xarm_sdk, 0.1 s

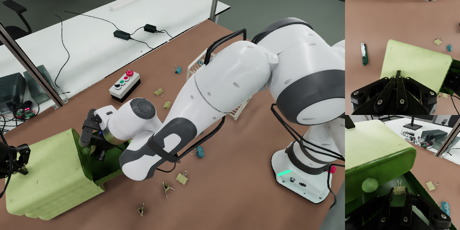R 569 10 110, 45 45 -78, 71 -71 0, 39. L 582 196 234, 0 -1 -100, -1 -100 1, 0. Camera 153 3 780, 40 -39 -83, -70 -72 0
right.set_servo_cartesian([569.2, 9.6, 110.4, -179.9, -39.2, 44.9])
right.set_gripper_position(373)
left.set_servo_cartesian([582.3, 196.1, 233.9, 179.6, 0.1, -0.6])
left.set_gripper_position(4)

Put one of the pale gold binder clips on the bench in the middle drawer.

right.set_servo_cartesian([572.3, 14.4, 108.3, -179.8, -39.4, 45.1])
right.set_gripper_position(1)
left.set_servo_cartesian([582.3, 196.1, 225.1, 179.6, 0.4, -0.6])
left.set_gripper_position(0)
